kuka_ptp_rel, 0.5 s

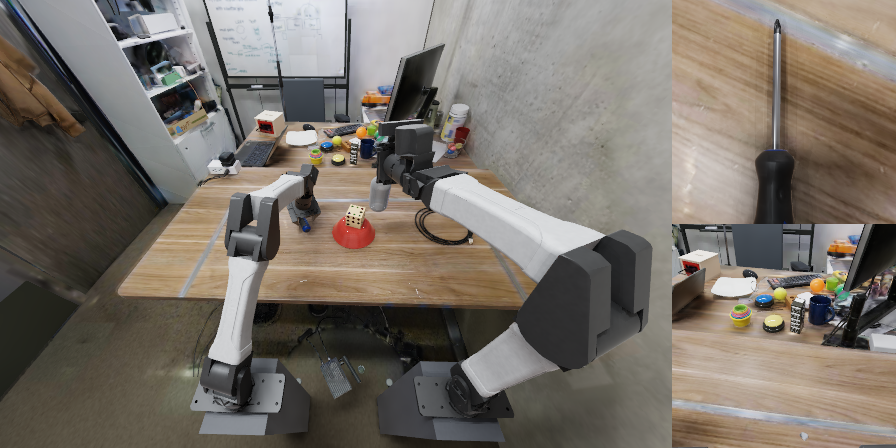R joints 21 93 82 -7 11 3, 481 -97 280, 94 15 -30, 17 -99 1, 21. L joints -12 142 122 -46 -17 -35, 537 161 20, 44 21 -87, 44 -90 1, 61. Camera -58 22 632, 69 2 -73, 2 -100 -1

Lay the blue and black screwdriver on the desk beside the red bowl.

R: PTP_REL {A1 3.60, A2 8.12, A3 4.06, A4 4.00, A5 1.26, A6 0.55}
R: GRIP(10.6)
L: PTP_REL {A1 0.05, A2 -0.05, A3 -0.22, A4 0.18, A5 0.02, A6 0.11}
L: GRIP(60.8)
